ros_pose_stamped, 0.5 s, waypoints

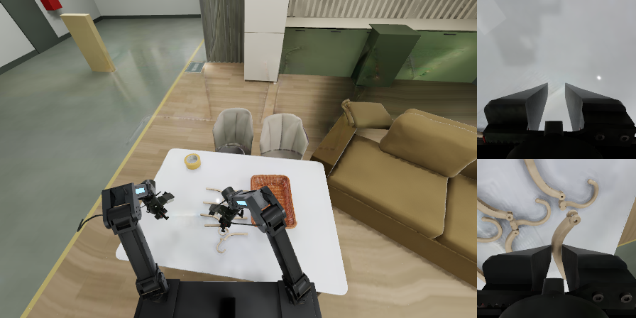R 295 49 102, -17 44 -88, -93 23 29, 12. L 335 374 119, -2 0 -100, 62 78 -1, 21. Camera -90 -53 1052, 66 2 -75, 1 -100 -1
right_pose: {position: {x: 0.2952, y: 0.0493, z: 0.1018}, orientation: {x: -0.575, y: 0.782, z: 0.233, w: 0.064}}
right_gripper: {position: 0.0120}
left_pose: {position: {x: 0.3347, y: 0.3745, z: 0.1186}, orientation: {x: -0.329, y: -0.944, z: 0.001, w: 0.008}}
left_gripper: {position: 0.0210}

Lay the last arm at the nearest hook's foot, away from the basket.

right_pose: {position: {x: 0.2935, y: 0.0984, z: 0.0728}, orientation: {x: -0.551, y: 0.800, z: 0.225, w: 0.081}}
right_gripper: {position: 0.0000}
left_pose: {position: {x: 0.3347, y: 0.3746, z: 0.1188}, orientation: {x: -0.329, y: -0.944, z: 0.000, w: 0.008}}
left_gripper: {position: 0.0216}
